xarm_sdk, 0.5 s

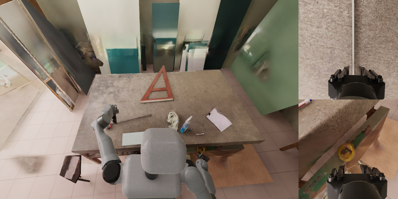R 225 -564 -97, 43 -38 -82, -73 -68 -7, 47. L 585 415 31, 0 0 -100, -97 -25 0, 31. Camera -91 5 1337, 62 0 -79, -1 -100 -1
right.set_servo_cartesian([224.9, -564.3, -97.5, -175.4, -34.9, -49.6])
right.set_gripper_position(451)
left.set_servo_cartesian([584.5, 415.2, 31.0, 179.9, 0.2, -75.8])
left.set_gripper_position(298)

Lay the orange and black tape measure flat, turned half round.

right.set_servo_cartesian([242.7, -600.3, -166.0, -174.8, -35.9, -58.9])
right.set_gripper_position(441)
left.set_servo_cartesian([585.8, 416.5, 14.7, 179.9, 0.2, -75.5])
left.set_gripper_position(45)
